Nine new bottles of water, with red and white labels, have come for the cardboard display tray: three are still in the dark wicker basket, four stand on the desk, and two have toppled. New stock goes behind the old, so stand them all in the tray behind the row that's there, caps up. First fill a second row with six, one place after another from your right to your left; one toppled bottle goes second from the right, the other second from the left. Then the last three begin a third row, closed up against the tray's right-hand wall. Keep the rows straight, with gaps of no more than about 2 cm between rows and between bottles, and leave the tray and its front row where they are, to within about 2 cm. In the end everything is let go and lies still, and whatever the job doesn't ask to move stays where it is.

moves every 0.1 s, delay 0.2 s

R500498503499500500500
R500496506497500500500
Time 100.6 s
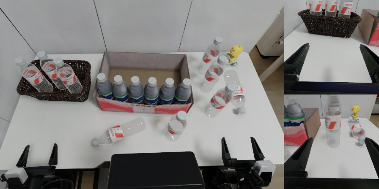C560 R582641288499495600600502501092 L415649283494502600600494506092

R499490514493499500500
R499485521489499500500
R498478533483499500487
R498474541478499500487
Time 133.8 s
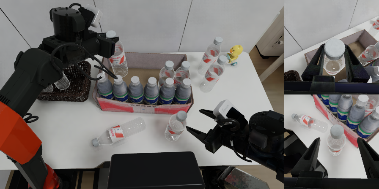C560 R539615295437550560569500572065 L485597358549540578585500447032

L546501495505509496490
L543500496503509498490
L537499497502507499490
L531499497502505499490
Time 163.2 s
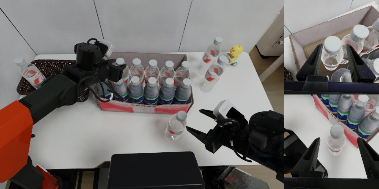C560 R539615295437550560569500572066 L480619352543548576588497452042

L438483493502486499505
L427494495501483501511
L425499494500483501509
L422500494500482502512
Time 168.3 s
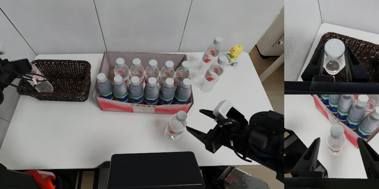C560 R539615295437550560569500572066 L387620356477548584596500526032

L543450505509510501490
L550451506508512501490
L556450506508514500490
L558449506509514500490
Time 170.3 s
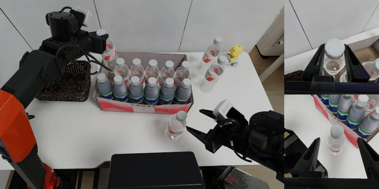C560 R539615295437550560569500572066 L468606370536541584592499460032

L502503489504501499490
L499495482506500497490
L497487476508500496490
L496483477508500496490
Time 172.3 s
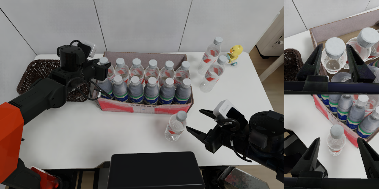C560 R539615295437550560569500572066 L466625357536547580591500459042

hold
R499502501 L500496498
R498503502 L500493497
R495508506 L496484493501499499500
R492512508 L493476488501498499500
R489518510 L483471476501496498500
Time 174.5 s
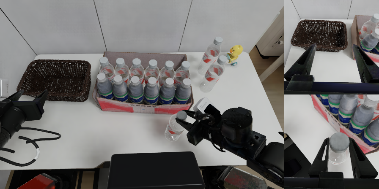C560 R532625302437549560569500573032 L425604311498542591600500502065

hold
R498489501502500502490
R497478503505500504490
R499468505506501504490
R501458507506502505490
R508449513506504505490
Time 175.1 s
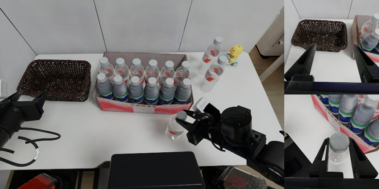C560 R532625301437551559569500573032 L424604311498542591600500502065

R516448517505507503490
R526449524502511500490
R531449528501512498490
R533449532500513498490
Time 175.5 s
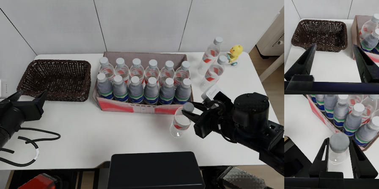C560 R536613304441553561572501569032 L424604311498542591600500502065

R533451534500514497490
R532455539502514499490
R531457544504514500490
R529458551509514503490
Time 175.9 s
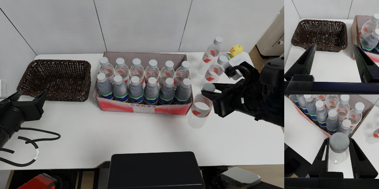C560 R548599313454560566582500557032 L424604311498542591600500502065

R528460556513514505490
R522462558518512505490
R518463557522510503490
R507467553523508503490
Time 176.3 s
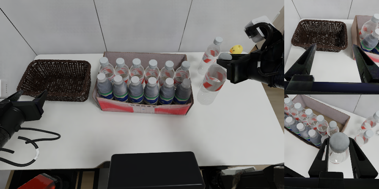C560 R559585334466552579591498541032 L424604311498542591600500502065

R499473549521506503490
R484485544517503505490
R473493541515501507490
R464506534509498508490
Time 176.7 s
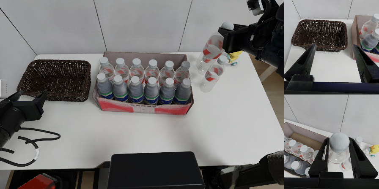C560 R559580355473531591595495530032 L424604311498542591600500502065

R462514529504497508490
R466520523499498504490
R472522521497498501490
R481522517497499498490
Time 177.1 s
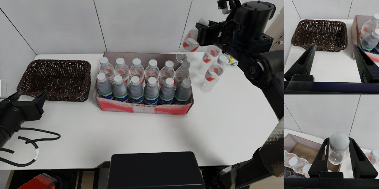C560 R545591367469531590595503532032 L424604311498542591600500502065

R487522515497499496490
R494518510499500497490
R497516507500500498490
R502508500504500499490
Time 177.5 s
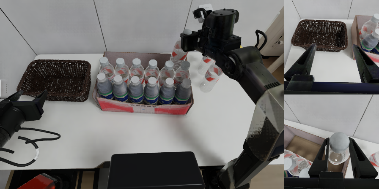C560 R540607372470544585595502532032 L424604311498542591600500502065

R506501495507500501490
R507494492508500502490
R507488492508500502490
R505482497509501502490
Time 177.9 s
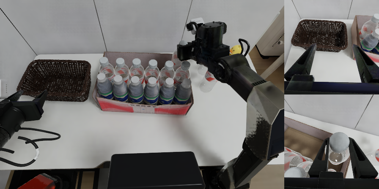C560 R540618372471549582594501533032 L424604311498542591600500502065

R504480499509501502490
R502478500509500502490
R502477501508500502490
R502482501507501502490
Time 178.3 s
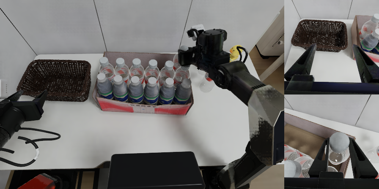C560 R542622370471548583594501533032 L424604311498542591600500502065

R502488501507501502490
R502496499503501500490
R502500498500501499490
R502500498499501499514
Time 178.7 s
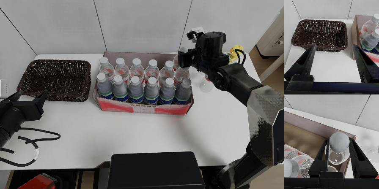C560 R542624370471548583594501533032 L424604311498542591600500502065

R503499499499501500511
R502499499499501500509
R501498500
R501498501
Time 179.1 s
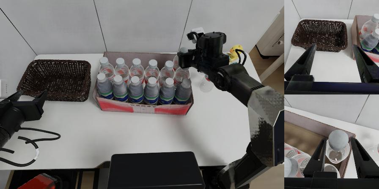C560 R542624369471550582594500533042 L424604311498542591600500502065

R501498500
R501498500
R501498500
R501498501
R501498501
R501498500
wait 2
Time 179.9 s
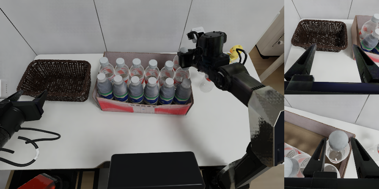C560 R542624369471550582594500533042 L424604311498542591600500502065

R501496500
R502493499
R504484496501501501500
R507477493501502502500
R519472487502506502500
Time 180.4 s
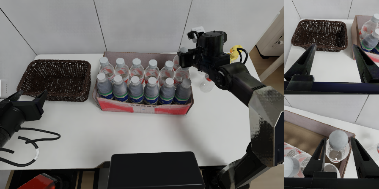C560 R542623369472550582595500533042 L424604311498542591600500502065

R529473482502508502500
R542480477502510501516
R551486474502511499516
R553495472501512498517
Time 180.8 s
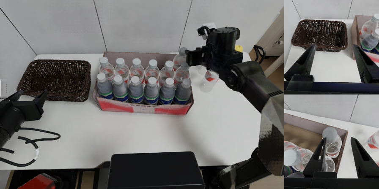C560 R552615363477549584597503525049 L424604311498542591600500502065

R551498472501512499509
R543500476501510499500
R536499480501508499500
R526499485501506499500
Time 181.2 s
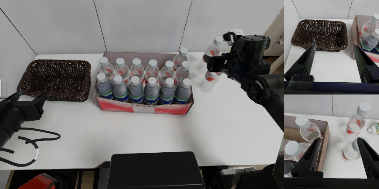C560 R570615355491550586599501510065 L424604311498542591600500502065

R520499489501505499500
R512500493501503500500
R508500496
R504500498
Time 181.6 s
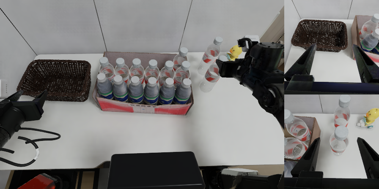C560 R577615351496550587600500505065 L424604311498542591600500502065

R503499499
hold
hold
hold
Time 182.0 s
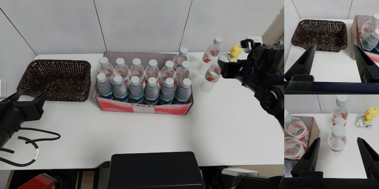C560 R579615350496550587600501504065 L424604311498542591600500502065

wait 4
R500502503
R500504505
R500511510
R500518515
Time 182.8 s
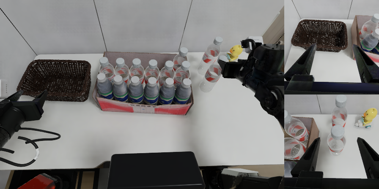C560 R579615351496548587600501504065 L424604311498542591600500502065

R500523519498500500496
R499524520
R499521517
R499518514
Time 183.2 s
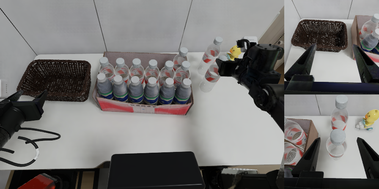C560 R579619356496548588600501504063 L424604311498542591600500502065

R500510508
R500505503
R499502500499500500460
R498501500500500500460
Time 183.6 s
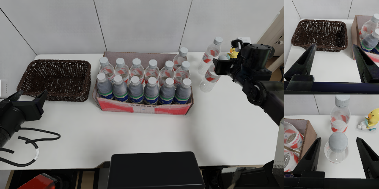C560 R579624360496549587600501504062 L424604311498542591600500502065

R499501500500500500460
R499501500499500500468
R499501500499500500469
R499501500499500500469
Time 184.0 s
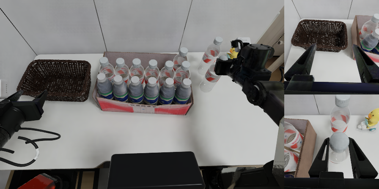C560 R579625360496549587600501504032 L424604311498542591600500502065

hold
hold
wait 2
R499487502504500500490
R499473504508500500490
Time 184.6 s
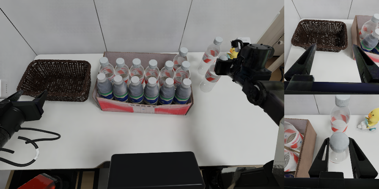C560 R579625360496549587600501504032 L424604311498542591600500502065

R498462505508500500490
R496450507510499499490
R491438510512498499490
R487434511511497500490
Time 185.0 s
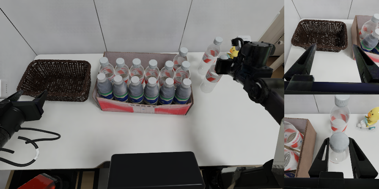C560 R579622360497551586600500503032 L424604311498542591600500502065

R481433512509496501490
R477432514508496501490
R474433518511495501490
R472435521513495501490
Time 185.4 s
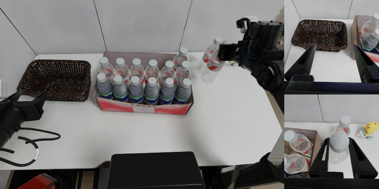C560 R574605363495549587600500506032 L424604311498542591600500502065

R467443528518494501490
R461450533522492500490
R452463532520489501490
R447472527518488502490
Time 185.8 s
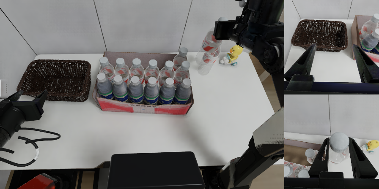C560 R564588370489538592599499513032 L424604311498542591600500502065

R443478513513487504490
R441480501510487505490
R445485487505487505490
R449485479503488505490
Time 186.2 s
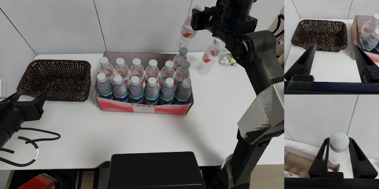C560 R545586379475527593596499527032 L424604311498542591600500502065

R461496479499490502490
R468507482496492499490
R479515493497495498490
R486521502498497497490
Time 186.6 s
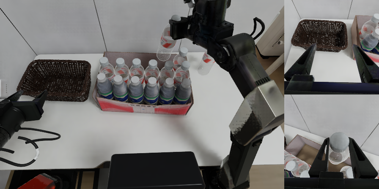C560 R527592373462535585592503540032 L424604311498542591600500502065

R493520505501498498490
R497517505503499499490
R502508498505499501490
R505500492506499503490
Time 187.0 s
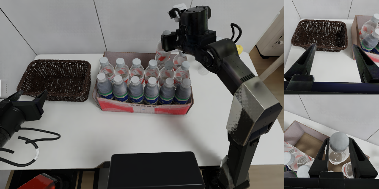C560 R523609374462547580590501543032 L424604311498542591600500502065

R507490489508500504490
R506485490509500504490
R505482494509500503490
R503480497508500503490
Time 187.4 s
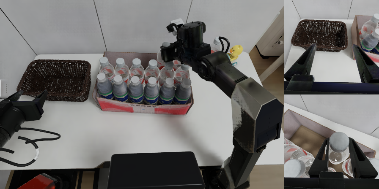C560 R524620371462549579590500544032 L424604311498542591600500502065

R502478500508500503490
R501476501508500504490
R501482501507500503490
R501489501506500503490
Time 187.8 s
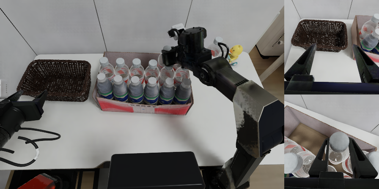C560 R525622370462549579590500544032 L424604311498542591600500502065

R501496500503500501490
R502500498499500500490
R502500499499500500514
R502500499499500500512
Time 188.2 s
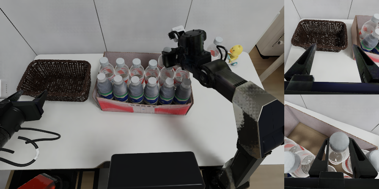C560 R525624370462548579590500543032 L424604311498542591600500502065

R502499500499500500510
R501498501
R500497501
hold
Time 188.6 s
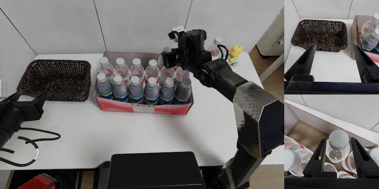C560 R526624370462550578590500543042 L424604311498542591600500502065

hold
R501496500
R501493500
R502483500502499499500
R504476501503499497500
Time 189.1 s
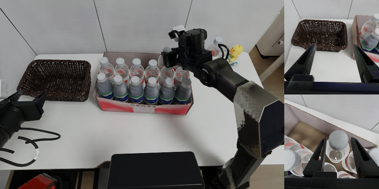C560 R526623370462550578590500543042 L424604311498542591600500502065

R516475503503502497500
R527477505503505497500
R545486506502510499510
R555491505501513502510
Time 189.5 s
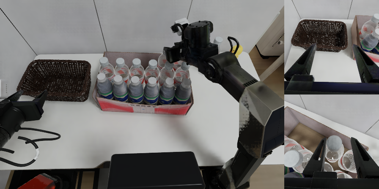C560 R529616370464550579590496543042 L424604311498542591600500502065

R566496503501516503516
R571499503501518503511
R568501502500517503509
R563501502500515502500
